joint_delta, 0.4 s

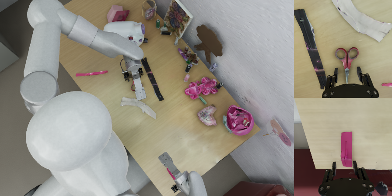R joints 88 82 -135 -129 9 45 39, 190 -297 34, -3 -1 -100, 100 0 -3, 44. L joints -77 49 112 -104 -4 34 -55, 336 211 30, 1 1 -100, -94 34 0, 49. Camera 124 -151 1326, 15 18 -97, 78 -63 0

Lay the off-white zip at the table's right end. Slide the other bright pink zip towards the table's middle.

R420281670502661668448508 L404583581427671196450492
